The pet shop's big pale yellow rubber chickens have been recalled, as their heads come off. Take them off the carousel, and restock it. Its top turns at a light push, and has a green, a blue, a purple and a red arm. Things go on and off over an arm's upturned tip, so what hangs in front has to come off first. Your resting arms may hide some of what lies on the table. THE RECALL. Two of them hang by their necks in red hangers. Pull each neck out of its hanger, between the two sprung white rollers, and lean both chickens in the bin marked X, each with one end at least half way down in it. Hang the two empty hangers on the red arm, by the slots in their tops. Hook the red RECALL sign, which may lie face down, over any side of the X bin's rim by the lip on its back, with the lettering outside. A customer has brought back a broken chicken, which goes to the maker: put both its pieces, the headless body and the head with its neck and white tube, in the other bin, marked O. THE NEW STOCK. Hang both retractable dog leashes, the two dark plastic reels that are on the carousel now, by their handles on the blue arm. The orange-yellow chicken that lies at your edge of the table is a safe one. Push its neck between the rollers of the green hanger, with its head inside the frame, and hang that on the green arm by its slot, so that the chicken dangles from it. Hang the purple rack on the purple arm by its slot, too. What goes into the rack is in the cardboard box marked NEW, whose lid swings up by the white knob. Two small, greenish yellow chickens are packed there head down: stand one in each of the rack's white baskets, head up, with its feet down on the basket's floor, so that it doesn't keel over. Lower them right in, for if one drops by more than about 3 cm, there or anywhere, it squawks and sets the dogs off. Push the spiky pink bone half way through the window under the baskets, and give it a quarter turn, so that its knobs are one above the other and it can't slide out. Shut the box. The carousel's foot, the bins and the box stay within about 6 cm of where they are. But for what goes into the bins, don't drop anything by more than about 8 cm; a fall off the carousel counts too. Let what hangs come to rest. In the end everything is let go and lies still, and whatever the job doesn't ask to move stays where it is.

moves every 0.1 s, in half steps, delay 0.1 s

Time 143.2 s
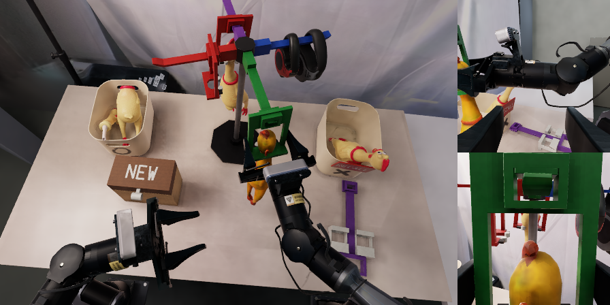C564 R520633321475495597597496525088 L487633270596492526526502403054

R499498516508502503490
R501498514508502503490
R501498514508502503490
R501496516510502503490
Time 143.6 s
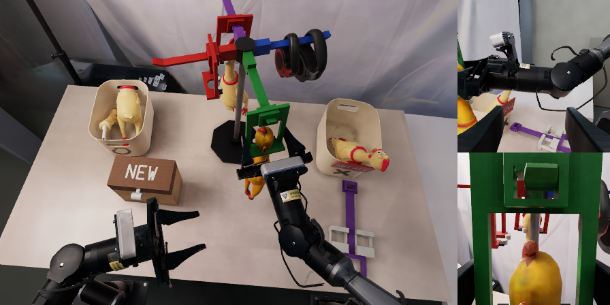C564 R519634323474492596597496525088 L487633270596492526526502403054

R501494518512504505490
R501494518512504505490
R503492512510504503490
R505492512508502503490
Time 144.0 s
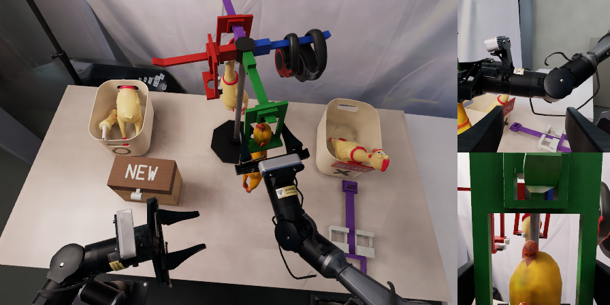C564 R519634326475488596597496524088 L487633270596492526526502403054

R503492514508502503490
R503492516510502505490
R501492516510502505490
R503492514508502503490
